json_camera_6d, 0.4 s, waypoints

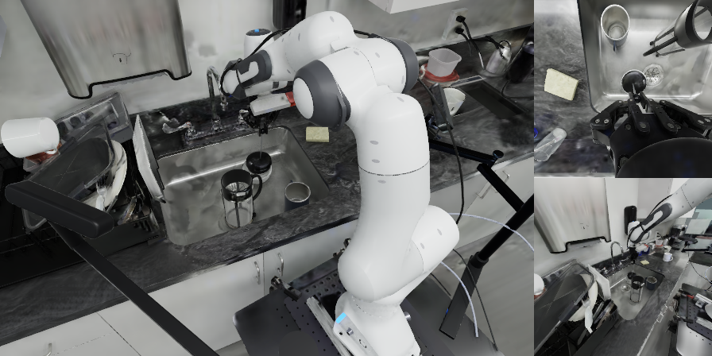R -16 -162 1176, 5 67 74, -93 30 -21, 21. Camera 863, 0 -66 -75
{"arm": {"position": [-0.016, -0.162, 1.176], "rotation": [0.367, 0.676, -0.639, -0.929, 0.301, -0.214], "gripper": 0.021}}

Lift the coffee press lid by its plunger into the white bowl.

{"arm": {"position": [-0.021, -0.146, 1.200], "rotation": [0.374, 0.693, -0.616, -0.927, 0.287, -0.240], "gripper": 0.000}}
